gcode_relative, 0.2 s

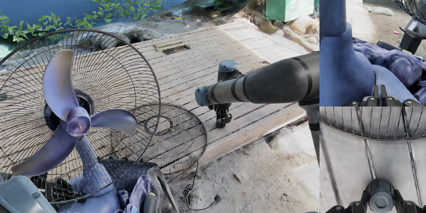R 622 -622 34, -6 0 -100, 96 -26 -5, 41. L 476 98 208, -38 -80 -47, -93 32 21, 7. Camera -86 167 1065, 62 -39 -67, -53 -84 0

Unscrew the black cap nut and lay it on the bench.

T1 G91 G1 X0.0 Y0.6 Z1.8 A0.0 B0.0 C0.0 S1.7
T2 G91 G1 X0.0 Y0.0 Z0.0 A0.0 B0.0 C0.0 S6.3
